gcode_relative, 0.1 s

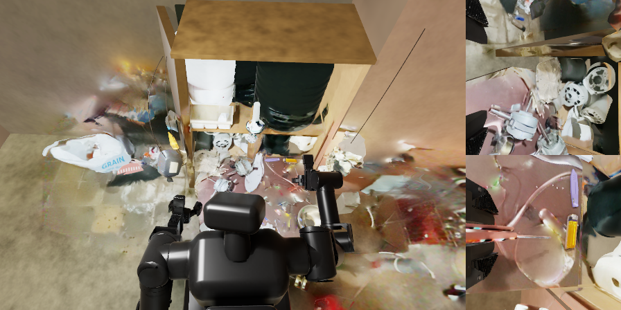R 505 -368 116, 47 -1 -88, -1 -100 0, 23. L 376 228 181, 80 -11 -58, -15 -99 -2, 82. Camera -154 16 1389, 55 -1 -83, -3 -100 0

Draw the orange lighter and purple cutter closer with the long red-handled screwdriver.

T1 G91 G1 X11.4 Y2.4 Z-1.8 A-0.1 B0.9 C-0.8 S0.0
